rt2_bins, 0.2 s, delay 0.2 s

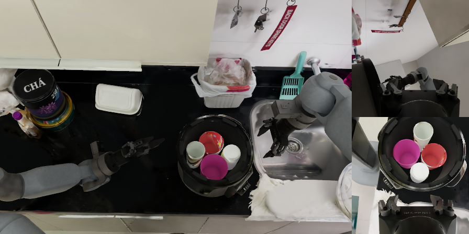R 418 -260 455, -4 24 -97, 99 15 -1, 74. L 415 76 477, 29 -82 50, -36 39 85, 80. Camera 29 10 1308, 49 1 -87, 5 -100 2

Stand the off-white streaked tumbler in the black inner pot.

0 128 118 130 129 128 128 67 128 128 128 128 128 128 54
